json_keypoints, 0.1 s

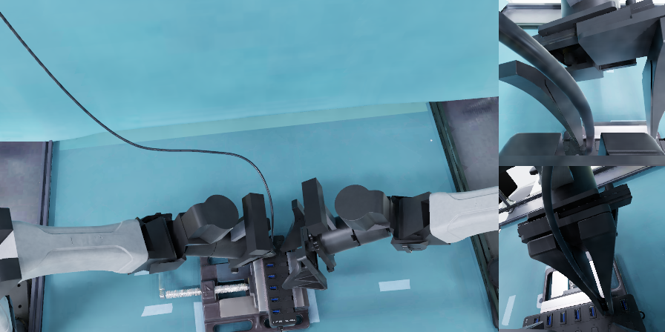R 49 -49 86, -6 89 -46, 93 -11 -35, 74. L 83 -20 74, -2 -85 -52, -100 2 1, 6. Camera -150 45 963, 42 -5 -91, -12 -99 0
{"right": {"points": [56.4, -155.6, 141.0, 5.0, -43.9, 102.4, 92.5, -54.5, 69.8]}, "left": {"points": [85.0, 82.8, 136.5, 69.7, -19.4, 74.3, 95.7, -19.9, 74.0]}}

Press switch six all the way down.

{"right": {"points": [57.3, -154.9, 137.4, 5.0, -44.1, 97.5, 92.3, -54.2, 65.1]}, "left": {"points": [82.2, 95.8, 119.7, 69.4, -1.9, 50.5, 89.3, -2.1, 50.0]}}
